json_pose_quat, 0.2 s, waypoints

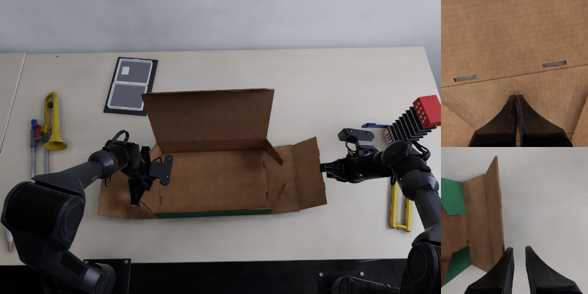R 288 -274 107, 17 32 -93, 8 -95 -31, 12. L 261 227 20, -2 -5 -100, -100 4 2, 0. Camera 9 -2 911, 39 3 -92, 5 -100 -1
{"right": {"position": [0.288, -0.274, 0.107], "rotation": [0.162, -0.983, -0.025, -0.089], "gripper": 0.012}, "left": {"position": [0.261, 0.227, 0.020], "rotation": [0.025, 0.692, -0.721, 0.012], "gripper": 0.000}}

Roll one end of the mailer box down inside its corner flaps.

{"right": {"position": [0.287, -0.259, 0.083], "rotation": [0.193, -0.977, -0.026, -0.089]}, "left": {"position": [0.252, 0.227, 0.009], "rotation": [0.031, 0.692, -0.721, 0.001]}}
